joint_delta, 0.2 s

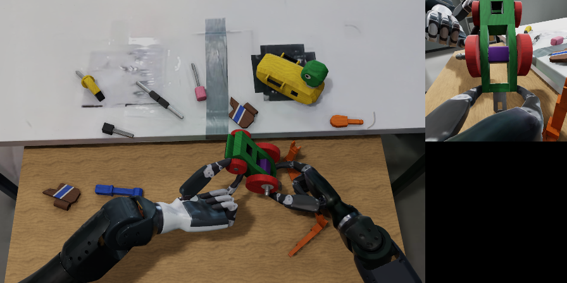R joints -21 -30 34 16 25 3 7, 453 -128 5, 7 98 -20, 98 -10 -15, 52, tips 0 96 172, 1 164 187, -13 98 116, -31 103 119, -51 105 116. L joints -30 23 -37 -8 -153 1 51, 440 -43 110, 85 -50 14, -19 -55 -81, 38, tips 36 88 175, 37 143 185, 37 94 119, 53 96 115, 70 102 111. Camera 126 -17 905, 42 2 -91, 4 -100 0

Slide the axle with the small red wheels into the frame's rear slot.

R500500500500500500500450t500500500i500499500 L502498499500502501498512t500499500i500503500l500500500
